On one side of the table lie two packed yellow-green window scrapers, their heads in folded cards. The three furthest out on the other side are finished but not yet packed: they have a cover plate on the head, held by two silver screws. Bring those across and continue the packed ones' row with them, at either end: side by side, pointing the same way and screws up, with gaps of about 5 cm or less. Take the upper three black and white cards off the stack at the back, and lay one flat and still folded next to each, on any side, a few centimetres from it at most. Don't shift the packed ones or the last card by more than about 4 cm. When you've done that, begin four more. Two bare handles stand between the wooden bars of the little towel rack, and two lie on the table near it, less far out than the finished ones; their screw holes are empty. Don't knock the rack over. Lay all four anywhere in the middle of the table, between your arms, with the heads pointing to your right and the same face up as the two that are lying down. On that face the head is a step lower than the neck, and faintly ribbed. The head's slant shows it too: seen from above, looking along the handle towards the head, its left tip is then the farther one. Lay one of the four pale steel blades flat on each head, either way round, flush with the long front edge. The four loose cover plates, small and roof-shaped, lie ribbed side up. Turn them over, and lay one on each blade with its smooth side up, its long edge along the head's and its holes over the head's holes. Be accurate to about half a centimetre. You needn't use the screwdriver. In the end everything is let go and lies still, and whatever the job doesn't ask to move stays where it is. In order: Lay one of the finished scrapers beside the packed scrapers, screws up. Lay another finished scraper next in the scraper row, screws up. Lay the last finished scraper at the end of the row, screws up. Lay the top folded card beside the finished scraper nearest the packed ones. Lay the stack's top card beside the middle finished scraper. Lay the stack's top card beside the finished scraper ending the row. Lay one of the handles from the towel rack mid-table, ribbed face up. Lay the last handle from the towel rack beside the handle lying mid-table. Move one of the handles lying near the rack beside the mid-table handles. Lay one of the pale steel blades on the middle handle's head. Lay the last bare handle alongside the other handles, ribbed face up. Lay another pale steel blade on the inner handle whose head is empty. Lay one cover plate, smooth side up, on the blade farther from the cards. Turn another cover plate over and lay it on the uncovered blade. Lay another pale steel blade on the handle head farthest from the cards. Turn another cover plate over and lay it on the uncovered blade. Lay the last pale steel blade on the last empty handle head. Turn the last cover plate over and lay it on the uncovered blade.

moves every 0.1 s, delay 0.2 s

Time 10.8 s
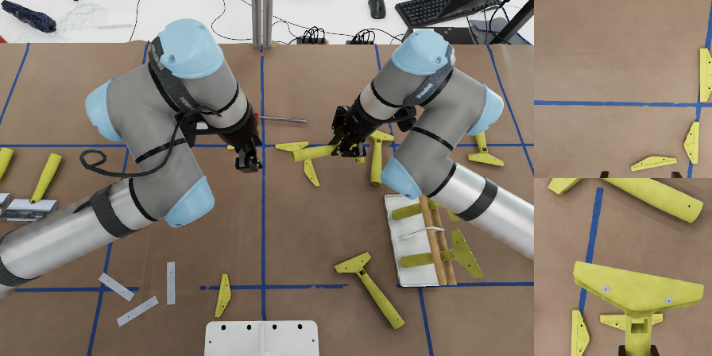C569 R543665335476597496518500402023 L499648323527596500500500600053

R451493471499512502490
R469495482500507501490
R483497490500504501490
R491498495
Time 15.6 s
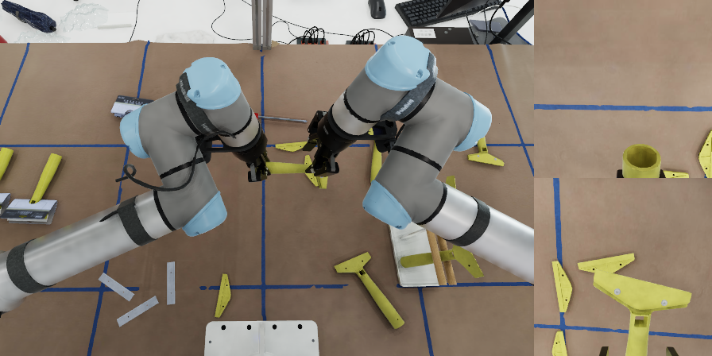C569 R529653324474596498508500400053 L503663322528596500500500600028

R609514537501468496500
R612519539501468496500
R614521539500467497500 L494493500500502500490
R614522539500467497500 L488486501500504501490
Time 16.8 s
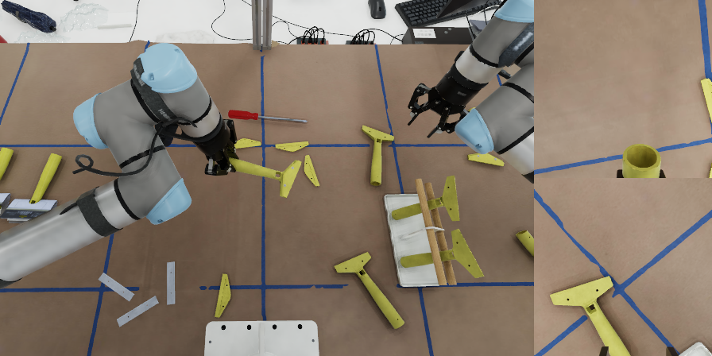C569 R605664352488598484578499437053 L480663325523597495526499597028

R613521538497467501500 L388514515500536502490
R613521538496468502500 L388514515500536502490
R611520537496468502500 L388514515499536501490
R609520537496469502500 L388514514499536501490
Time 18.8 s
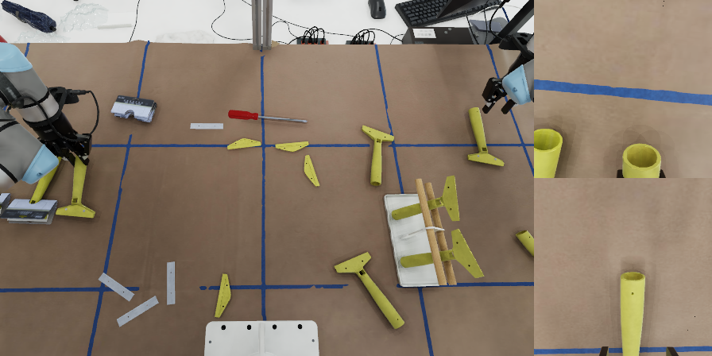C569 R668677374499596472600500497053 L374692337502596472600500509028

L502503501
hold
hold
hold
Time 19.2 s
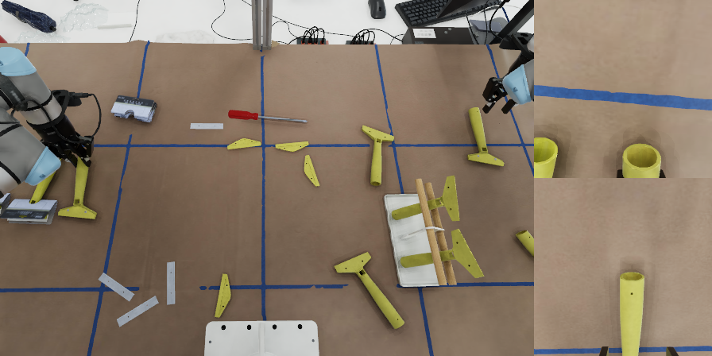C569 R668677374499596472600500497053 L374694337502596472600500508028

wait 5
R499508506 L500500500500500500520
R498516511 L500500500500500500520
R498530519 L500500500500500500520
R495542525 L500500500500500500520
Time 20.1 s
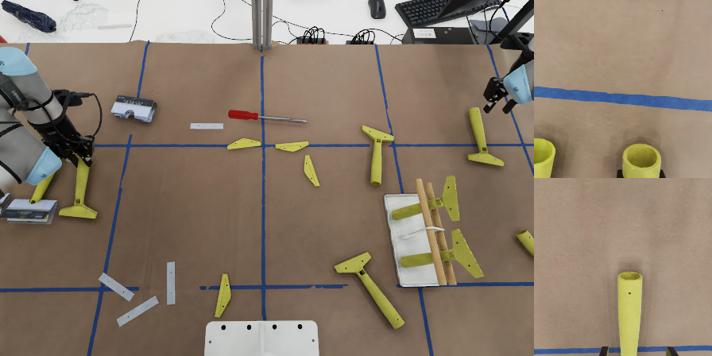C569 R669677374499596472600500496053 L374694338503596472600500508028

R495545520 L500488500500500500518
R495544513 L500476500
R496537506 L511458497501493501500
R496530500 L521443494502486502500
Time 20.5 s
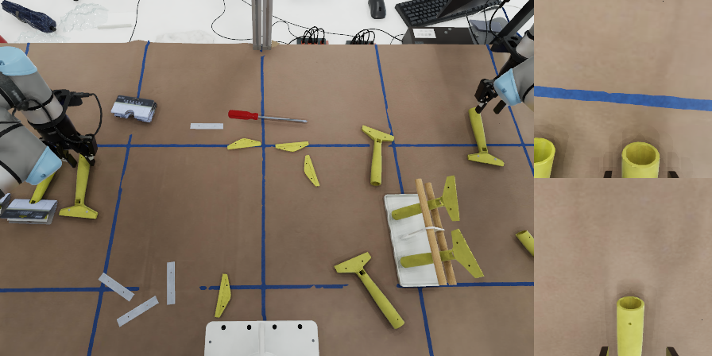C569 R669685379499596472600499496053 L375693338502596472600500508048

R497522498 L547442487503478502500
R497516497 L568445480504472502500
R497511498500499501494 L586451475504467502500
R497507499500499501494 L598458471504465502500
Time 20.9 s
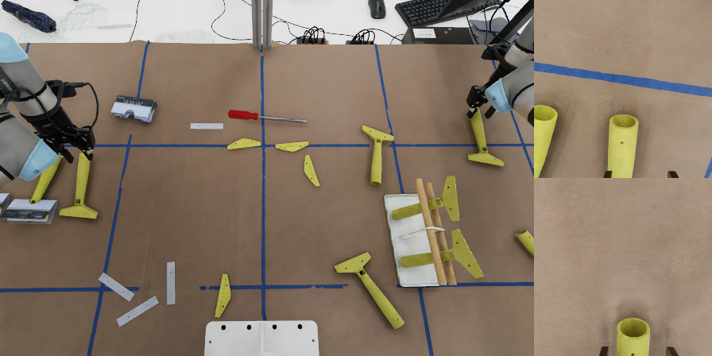C569 R668693380499596472600499496053 L380681336504596474598501518048

R497504500500499501486 L605461469503464501500
R497503500500499500486 L608463469503463501500
R497502500500499500460 L610463469503463500505
R497501500500500500460 L611463468502463500505
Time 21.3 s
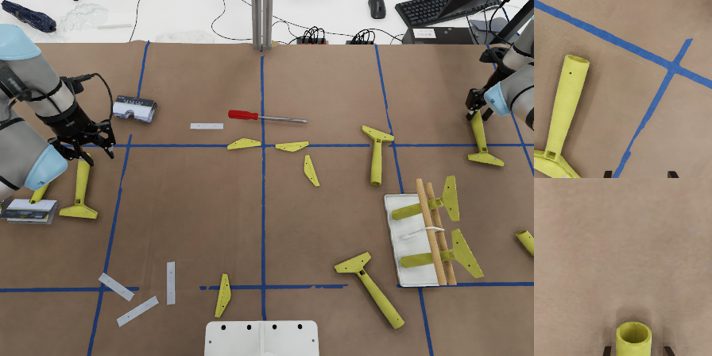C569 R668694379499596472600500497047 L406670330509597480588502548048

R497501500500500500461 L611463468502463499505
R497501500500500500463 L611463468501463499505
R497489500500500500472 L611463468501463498500
R498477500500500500472 L611463469500463498500
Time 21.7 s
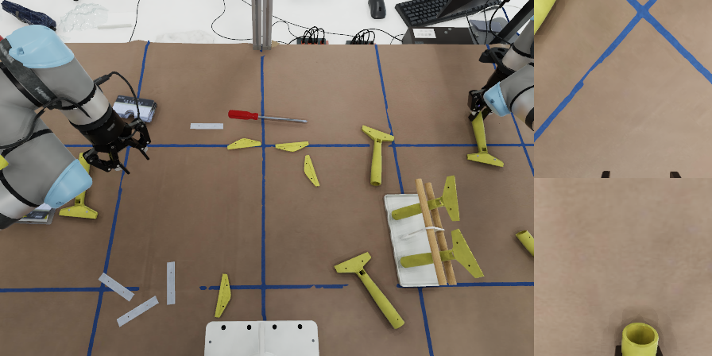C569 R668695379499596472600500497028 L429662323514598485572501570052

R488460498501505500472 L611463469500463497500
R479445497502509499490 L611463469499463497500
R452448494503516499490 L611463468499463496500
R428454491503522498490 L611463468499463496500
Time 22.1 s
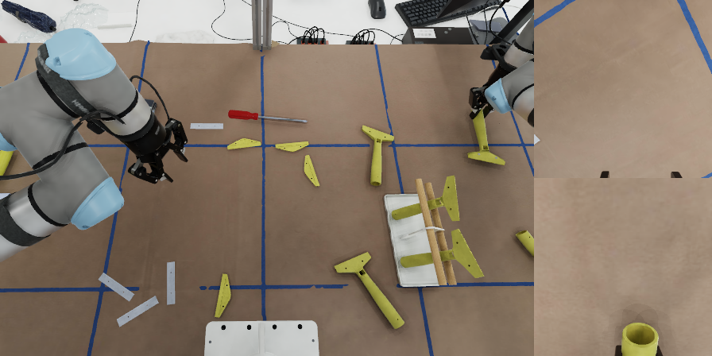C569 R667690379499596472600500496028 L456653316519598490547499588053

R408465488503526498490 L603470471498465495500
R393475485503529498490 L595476473498468495500
R386481482503530499490 L573495481498476496500
R383485481503530499490 L553513487499483497500
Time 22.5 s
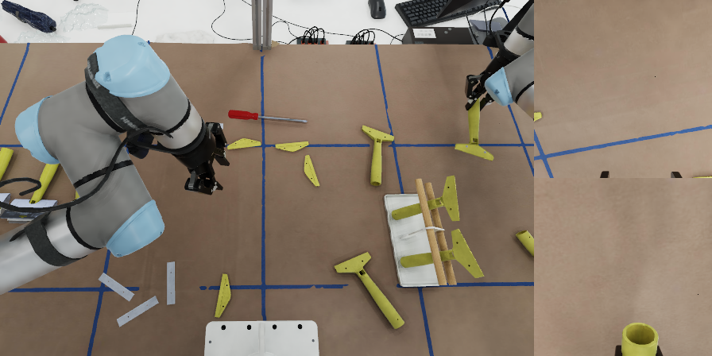C569 R652679378496597476598499480028 L483645309524597496518499598053

R382486476503530499490 L533516493499490498500
R382487472503530500490 L518515496500494499500
R384487466502530500490 L509510498
R386487460502531500490 L504505500
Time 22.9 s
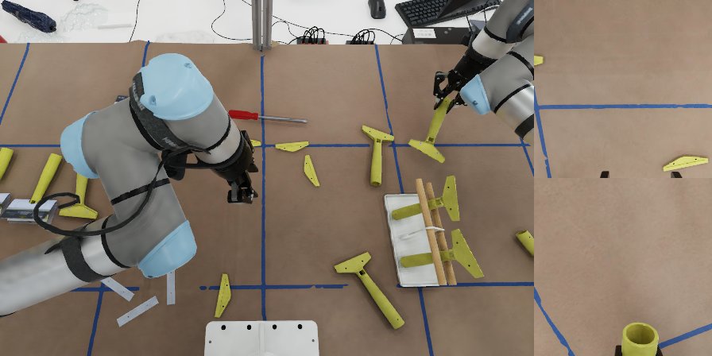C569 R625674374492598480590498456028 L497645305527596500502500600053

R389488453501531501490 L502503500
R392488447501531501490 L501502500
R395488440501531502490
R398488435501530502490
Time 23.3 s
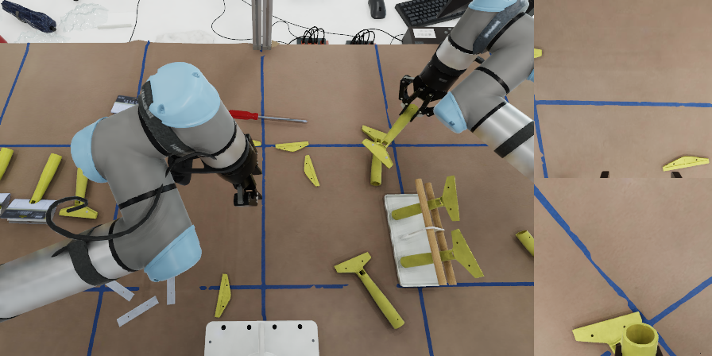C569 R594671363487598485573499432028 L499647305528596500500500600053

R401489430500530502490
R404489426500530502490
R406489423499531503490
R408489421499531503490
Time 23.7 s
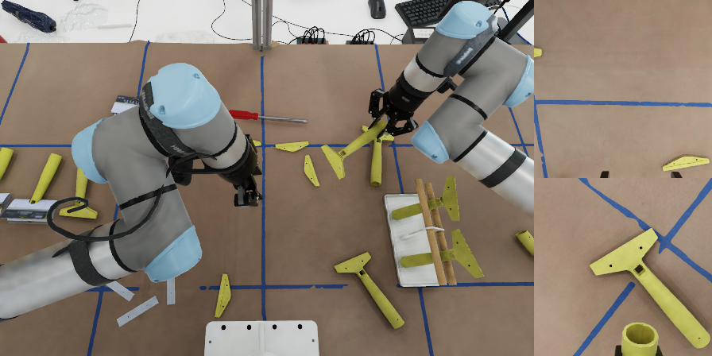C569 R570668347482598490554501416028 L499647305528596500500500600053

R408489420499531504490
R409489420499530504490
R411489422499530504490
R413489423498529504490
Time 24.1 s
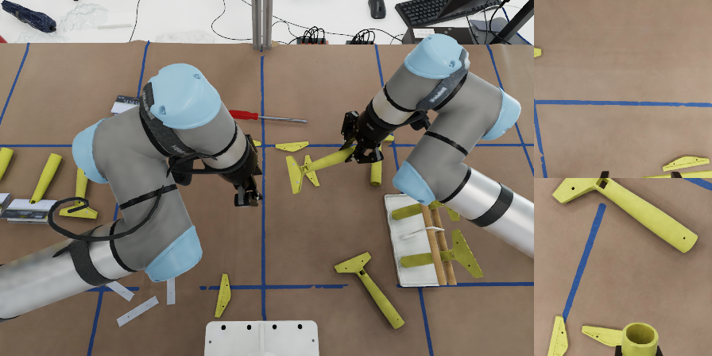C569 R548666329478597494530501405028 L499647305528596500500500600053

R425490435498525504490
R437491445498521504490
R457494462499514503490
R473496476499509502490
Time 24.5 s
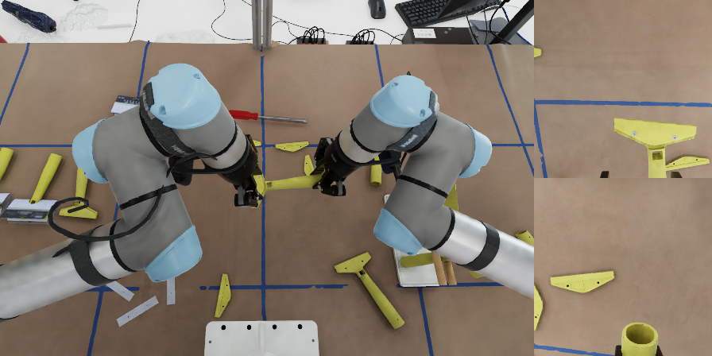C569 R529664311474597499508501400028 L499647305528596500500500600053

R485498487500504501490
R492499493
R495499496
R497499498
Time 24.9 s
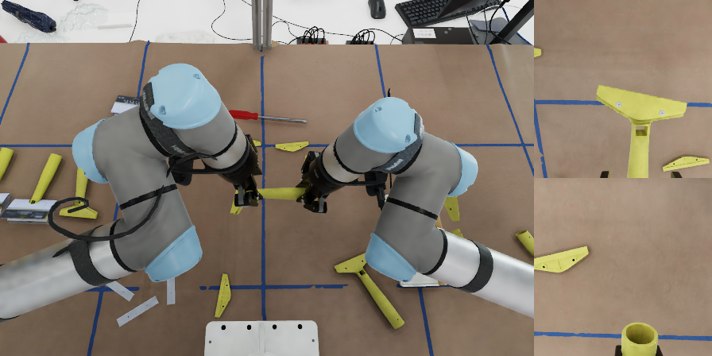C569 R523663306473596500500500400028 L499647305528596500500500600053

R498499499
R498500499
hold
hold
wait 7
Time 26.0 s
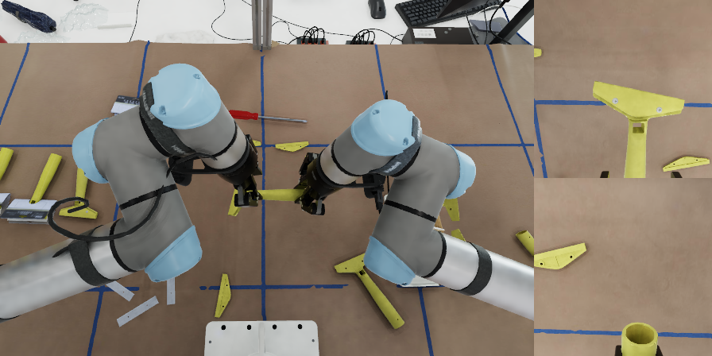C569 R522663305473596500500500400028 L499647305528596500500500600053

L503511501500501500500
L506522500500502500500
L510535500500503500500
L512545499500504500500
L511542499500503500500
L510537499
L508528499
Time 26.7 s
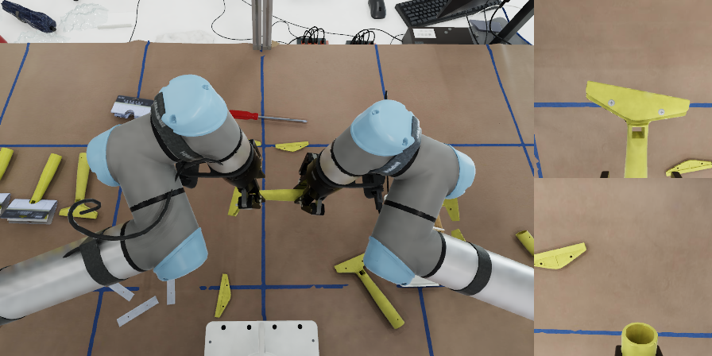C569 R522663305473596500500500400028 L501654305528596500502500600053

L506521499
L504514499500501500493
L503508499500500500493
L503505499500500500485
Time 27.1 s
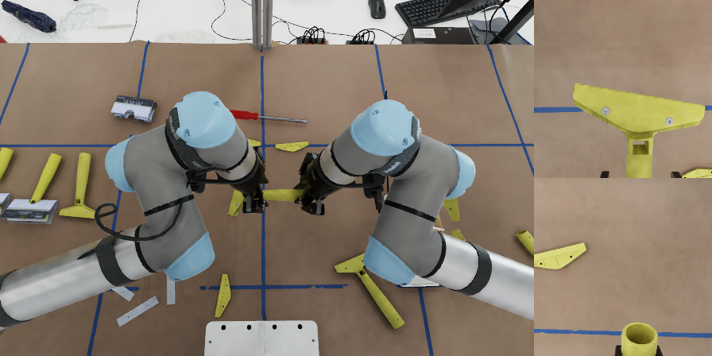C569 R522663305473596500500500400028 L502662305528596499503500600053

L502502500500500500485
L502502500500500500460
L502501500500500500460
L502501500500500500460
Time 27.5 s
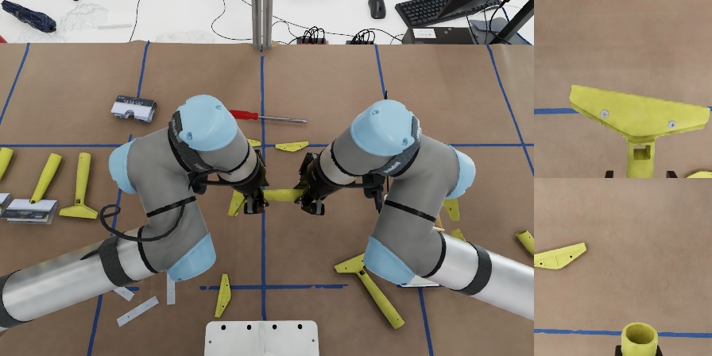C569 R522663305473596500500500400028 L502663305527596499503500600040

L502500499500500500462
L502500499500500500473
L502500499500500500477
L502500499500500500477
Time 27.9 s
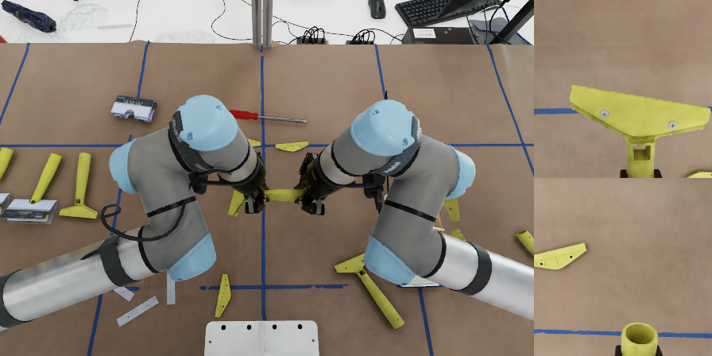C569 R522663305473596500500500400028 L502663305527596499503500600022

L502500499500500500477
hold
R500499500500500500525
R500499500500500500525
R500499500500500500525
R500499500500500500525
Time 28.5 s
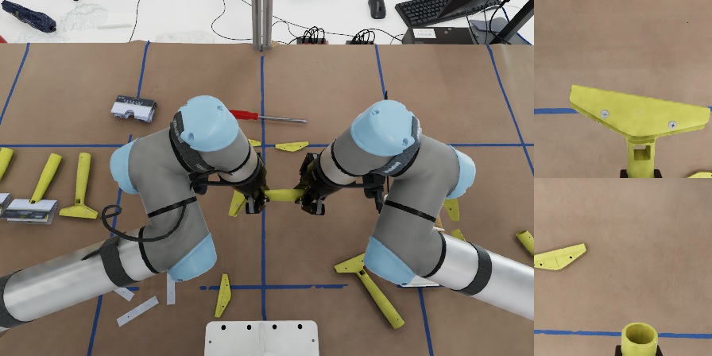C569 R522663305473596500500500400028 L503663305527596499503500600022

R503488500500500500517
R506477500
R520464504501495499500
R532454508501489498500
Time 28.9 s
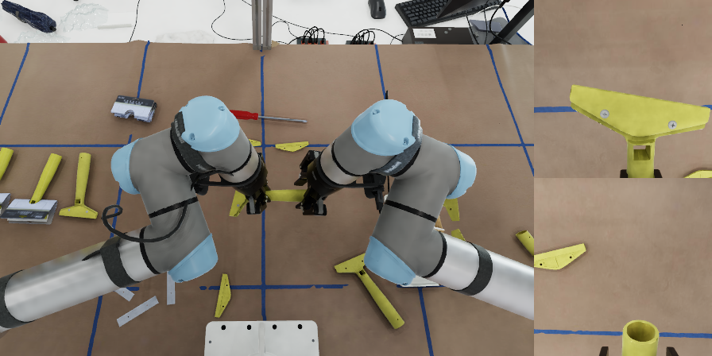C569 R522662305473596500500500400053 L503663305527596499503500600022

R555464520502480496500
R574477529503473495500
R589493538504468495500 L499501501
R599505543504465494500 L499501501
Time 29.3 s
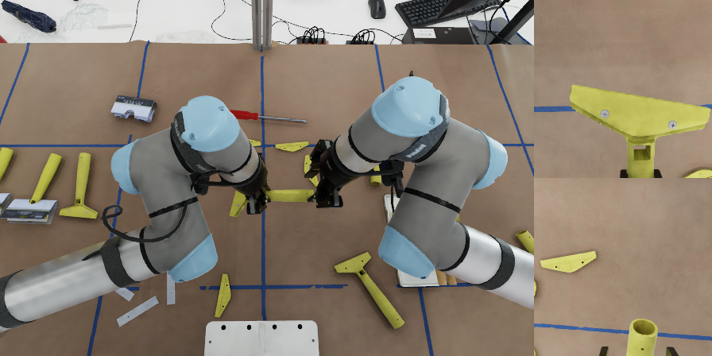C569 R531652308475597498511501401053 L503663305528596499503500600022

R603512546503464495500
R606517547503463494500
R608519545502463495500
R610520543502462495500
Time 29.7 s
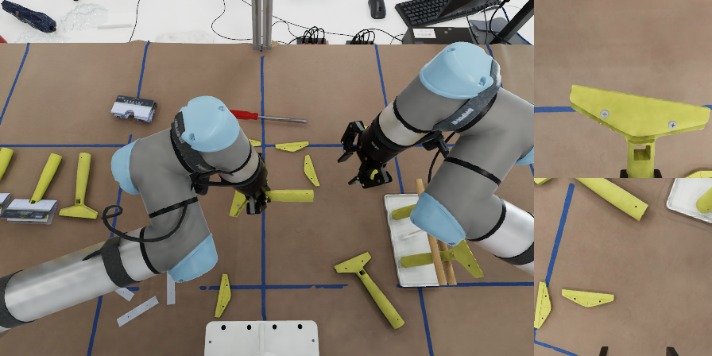C569 R554653319480598495540503408053 L503663305528596499503500600022

R612521535501462495500 L492493502500497500490
R614522527500462496500 L486486502499494501490
R616522514499462496500 L464490505498483503490
R617522502499462497500 L444497507498473504490
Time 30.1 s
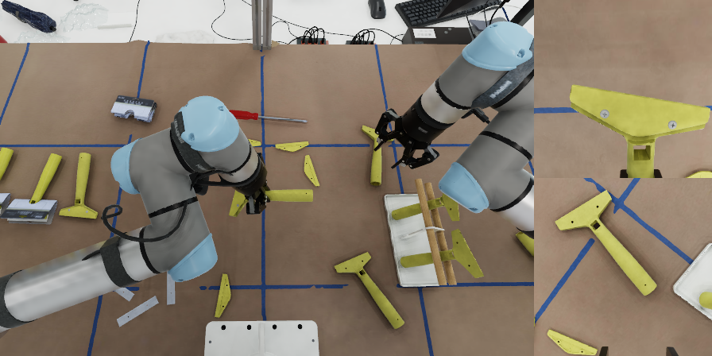C569 R577657328486599492564503423053 L503663305527596499503500600022

R616522487498462497500 L421507511497462505490
R614522474498462497500 L404514513498454506490
R609521460497462497500 L393518515498448506490
R605520449497462498500 L388519515499445505490
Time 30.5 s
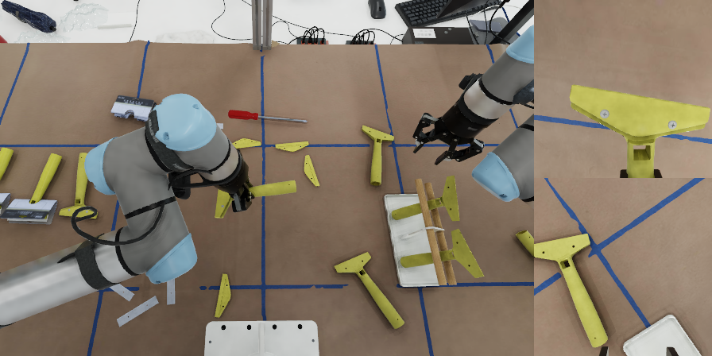C569 R608663330493599487587500451053 L488663307523597503478502598022

R600518440497462498500 L385520516500444504490
R596517433496462499500 L384520516501443503490
R593517429495462499500 L384520516502443502490
R592516426495462499500 L383520516503443501490
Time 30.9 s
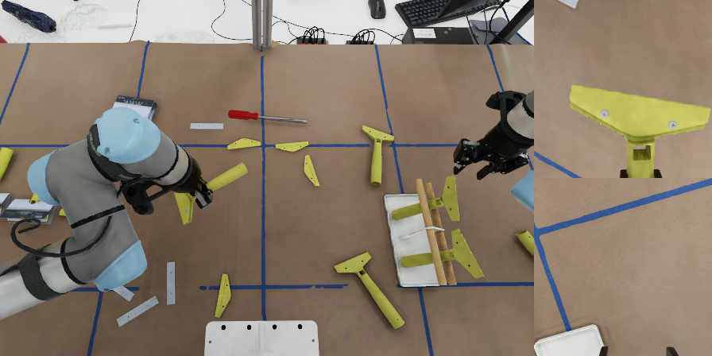C569 R630667319498599484597498476053 L464668310516598510442501581022

R591516425494462500500 L383520516504443500490
R591516425494462500500 L383521516505443499490
R589516426493462501500 L392528515507445498490
R587515428493463501500 L402536513507448497490
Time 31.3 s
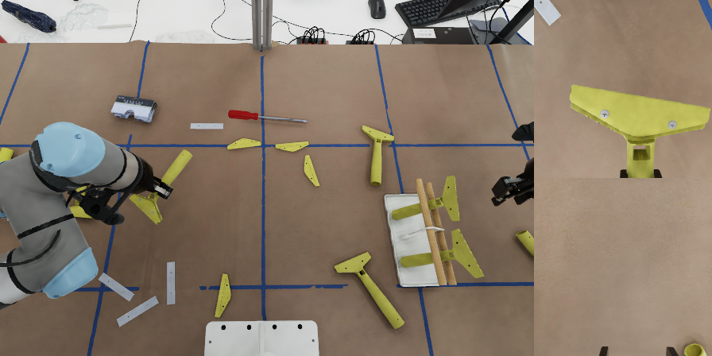C569 R655672300506598480599497512053 L432674315506598519408498540022

R574513438493469501500 L428544510507459497490
R562511448494474501500 L451550506505470497490
R542508464496482500500 L473545503503481498490
R527505477497489500500 L487540500502490499490
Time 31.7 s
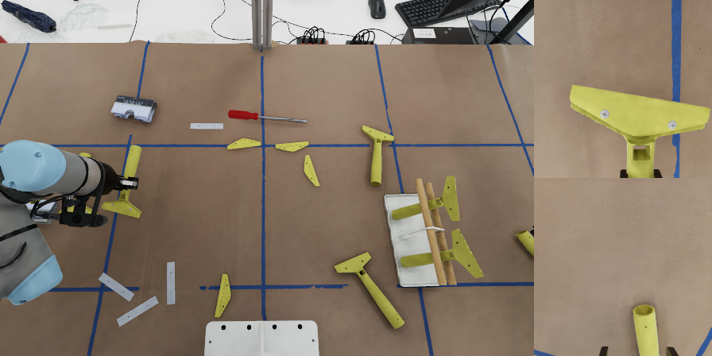C569 R673675286510597477593499537053 L412681317500597525400499504022

R515503487498494500500 L494530499501495500490
R508502493 L498522499
R504502496 L501514499
R503501498 L502508499
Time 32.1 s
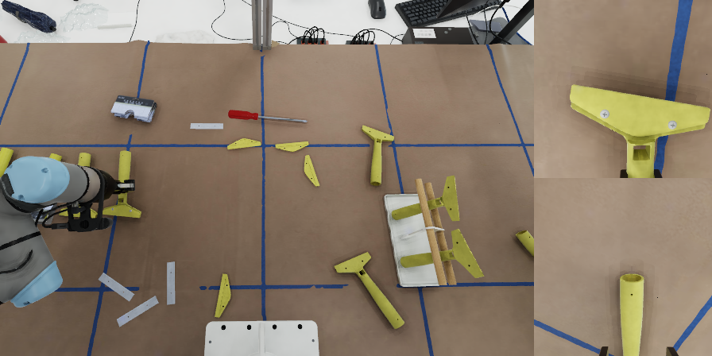C569 R681676279513596476588500548053 L407691318498596527400500492022

R502501499 L502504499
R501501499 L502502499
R501501499 L502501500
R501501499
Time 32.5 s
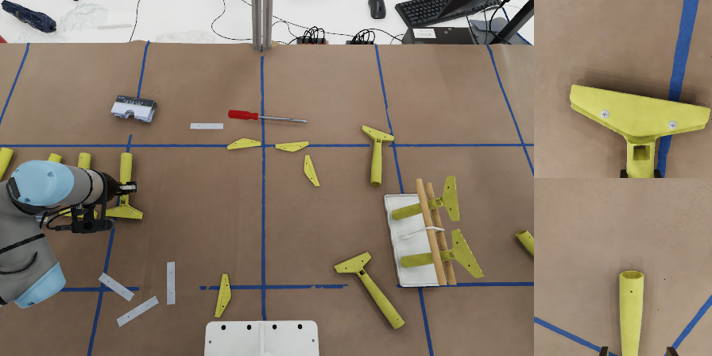C569 R681676279513596476587501549053 L407693318497596528400500492022

R501501499
R501501499
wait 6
R497508505
R494515510
R488529517
R483541522
R485544518
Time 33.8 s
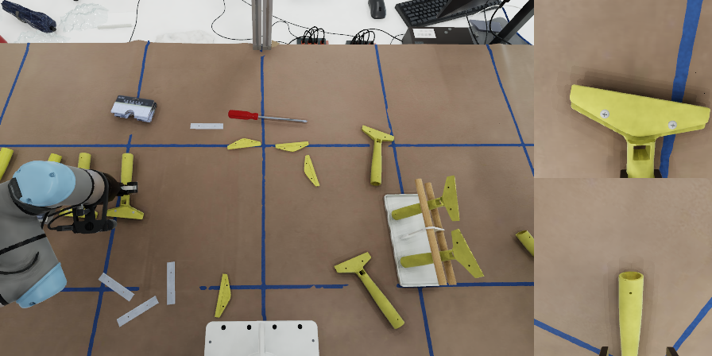C569 R681679279513596475588500548053 L407694318497596527400500492022

R489544513
R494537507
R497529502
R499521500
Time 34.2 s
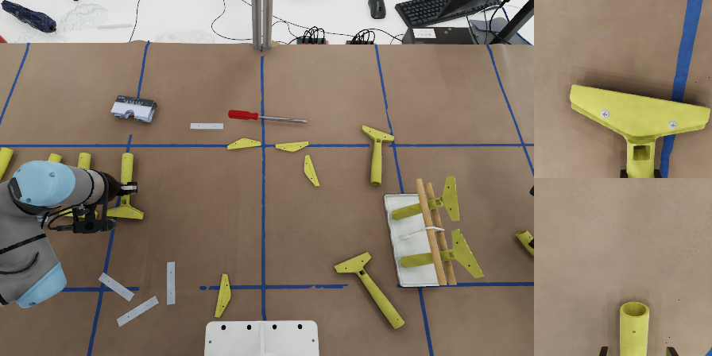C569 R678689283513596475588500548053 L407693318497596527400500492022

R499515499
R499510499501499500494
R499506500501499500494
R499503501501500500486
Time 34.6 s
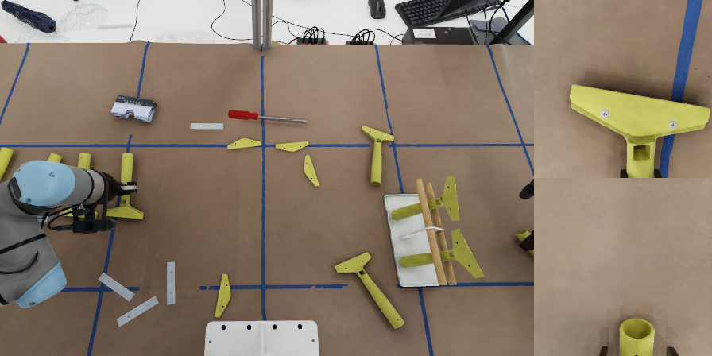C569 R678694283513596475587500548053 L407693318497596528400500492022

R500501500500500500486
R500501500500500500460
R500500500500500500460
R500500500500500500461
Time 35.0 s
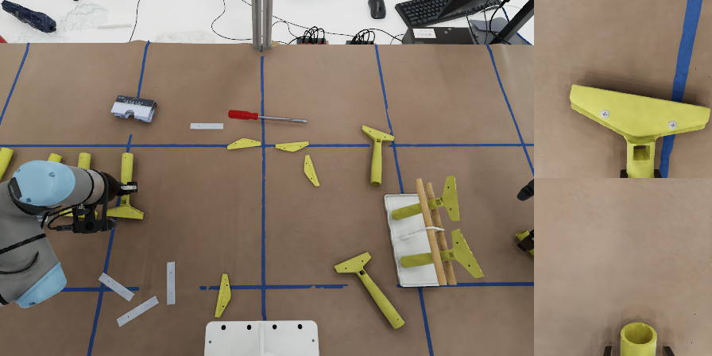C569 R678695283513596476587500549040 L407693318497596528400500492022

R500500500500500500462
R500488500500500500472
R500476500500500500472
R500449500500500500472
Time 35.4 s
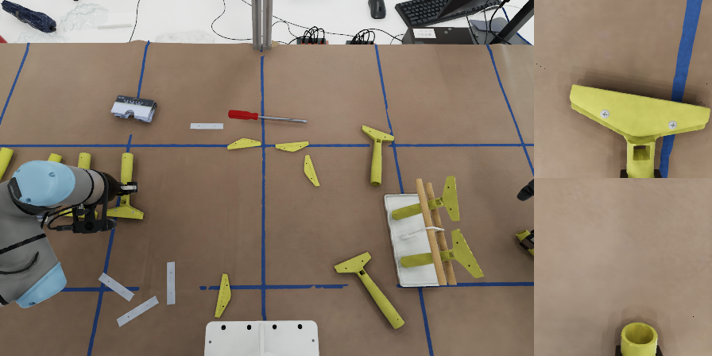C569 R678695283513596476587500549028 L407693318497596528400500492022

R499427501
R498407501
R497393500
R490387501
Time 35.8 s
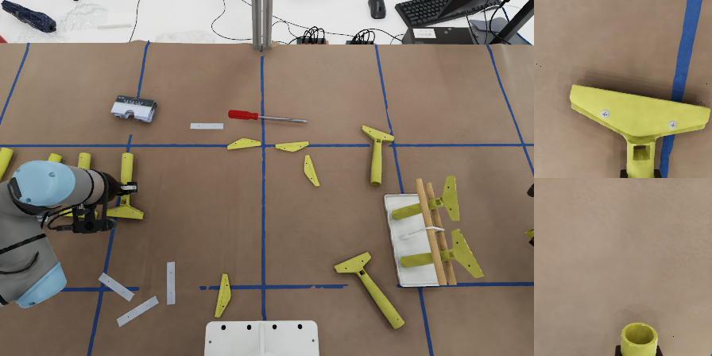C569 R678685283514596476587500549028 L407693318497596528400500492022

R483383501
R466388503
R451393506
R431409508
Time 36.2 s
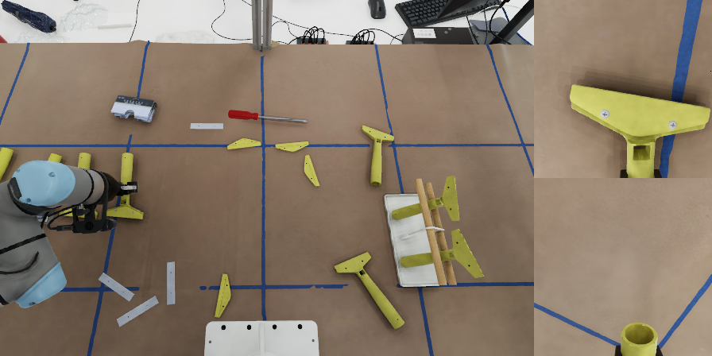C569 R676659284514596476587500549028 L407693318497596528400500492022

R416424510
R402444512
R393461514
R386476515502509500490 L500500499500500500525
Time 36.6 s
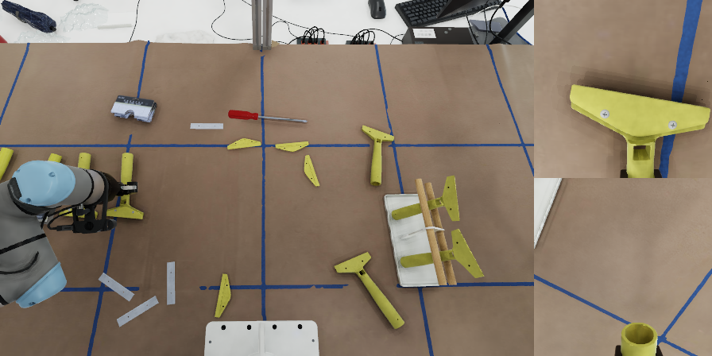C569 R659635286514596476587500549028 L407693318497596528400500492022

R383486515505519499490 L500500499500500500525
R380493516507532499490 L500500499500500500525
R379496516509541499490 L501500499500500500525
R378498516509548500490 L501489499500500499521
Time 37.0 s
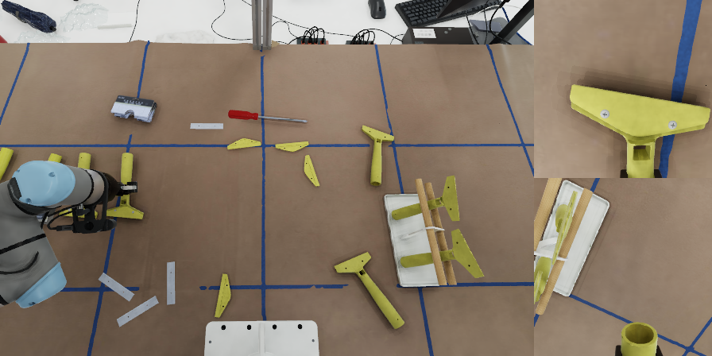C569 R632629290512597477592498540028 L407693318497596528400500492026

R378498516509551501490 L501477499500500499506
R378499516507553501490 L511458498498509500500
R378499516506554502490 L521442497497518501500
R378499516505554503490 L545438494495530502500
